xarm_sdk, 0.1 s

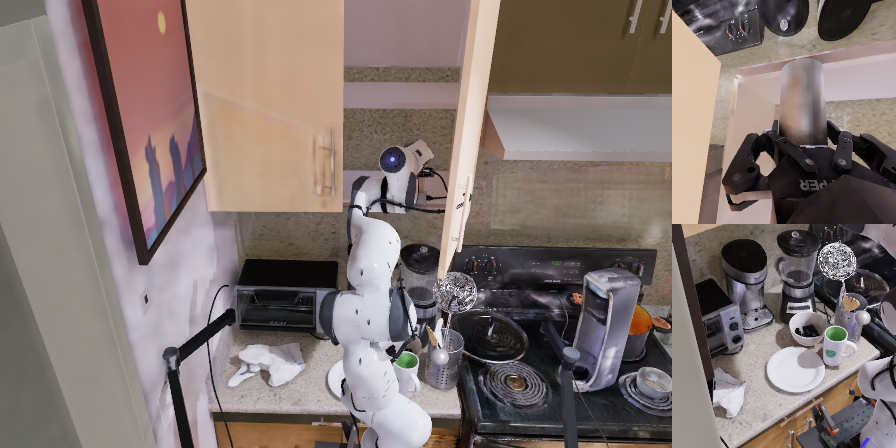R 618 -74 715, 85 -24 -47, 26 97 -2, 76. Camera -934 46 1397, 87 7 -49, 8 -100 0
arm.set_servo_cartesian([618.3, -74.2, 714.7, -177.8, 61.6, 166.8])
arm.set_gripper_position(783)

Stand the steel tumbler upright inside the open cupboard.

arm.set_servo_cartesian([664.0, -83.0, 725.2, -180.1, 63.0, 164.7])
arm.set_gripper_position(370)
